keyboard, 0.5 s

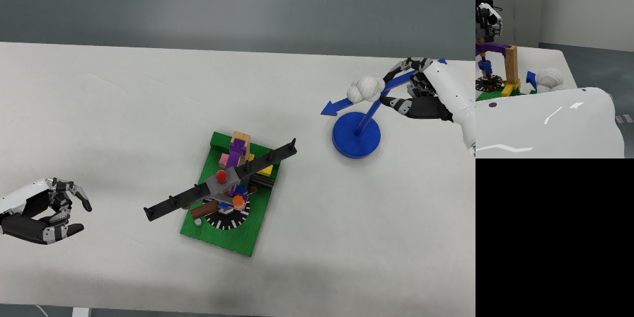R 223 689 325, -93 30 22, 18 -15 97, 23, tips -42 131 183, -42 175 195, -48 131 147, -67 136 137, -87 143 129. L -230 731 134, 98 -5 -21, 21 32 92, 24, tips 18 112 196, 17 171 199, 28 130 154, 49 134 148, 71 139 144. Camera 956, 0 96 30, 100 0 0

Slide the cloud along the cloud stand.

R> a15 s6 z6 L> z5
